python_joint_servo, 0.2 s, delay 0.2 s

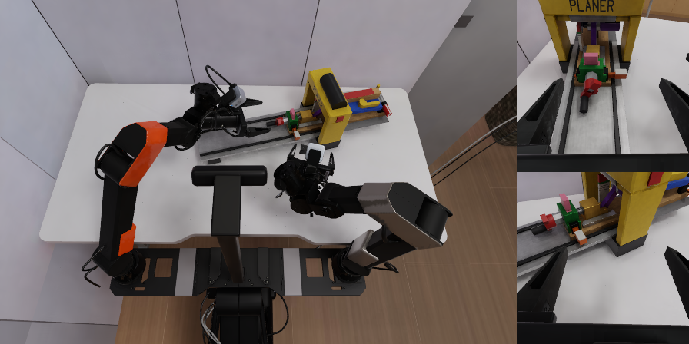R joints 58 84 -33 -10 -68 39, 269 -208 153, 92 -26 -28, -26 -96 1, 96. L joints -36 120 -76 -29 -39 11, 379 -70 169, 23 -94 -23, -97 -24 3, 96. Camera -178 -37 896, 46 -2 -89, -1 -100 2
right.servo_j([1.004, 1.466, -0.576, -0.167, -1.186, 0.682])
right.gripper.move(0.096)
left.servo_j([-0.636, 2.091, -1.333, -0.509, -0.679, 0.185])
left.gripper.move(0.096)

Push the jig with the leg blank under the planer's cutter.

right.servo_j([1.004, 1.465, -0.578, -0.165, -1.186, 0.682])
right.gripper.move(0.097)
left.servo_j([-0.634, 2.082, -1.333, -0.492, -0.682, 0.185])
left.gripper.move(0.097)
